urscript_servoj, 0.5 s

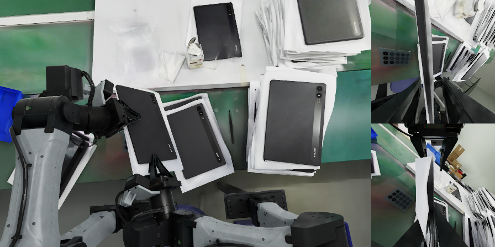R joints 88 87 50 -12 71 11, 171 85 179, 95 17 -24, 29 -76 58, 7. L joints 0 86 81 -77 34 -20, 282 137 200, 11 -55 -82, 27 -78 56, 41. Camera 145 1 766, 20 -2 -98, -8 -100 0
servoj([1.5340, 1.5180, 0.8693, -0.2111, 1.2431, 0.1947]) # right
rq_move(238) # right
servoj([0.0001, 1.5074, 1.4079, -1.3361, 0.5855, -0.3484]) # left
rq_move(148) # left

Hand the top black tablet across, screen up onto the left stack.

servoj([1.5372, 1.5237, 0.8751, -0.2027, 1.2929, 0.2073]) # right
rq_move(255) # right
servoj([-0.0278, 1.4745, 1.3368, -1.2579, 0.5839, -0.3895]) # left
rq_move(255) # left
